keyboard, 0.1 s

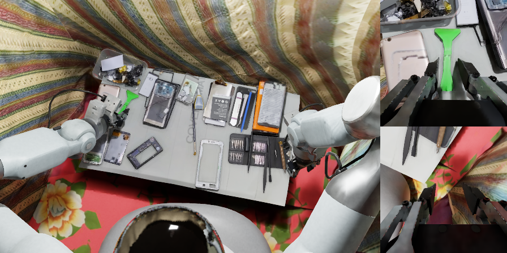R 327 1264 148, 16 96 -25, 92 -5 39, 44. L -238 1358 384, 28 82 51, 88 -1 -48, 30. Camera 1369, -1 97 23, 100 1 0

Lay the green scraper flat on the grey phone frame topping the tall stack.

L> f2 x30
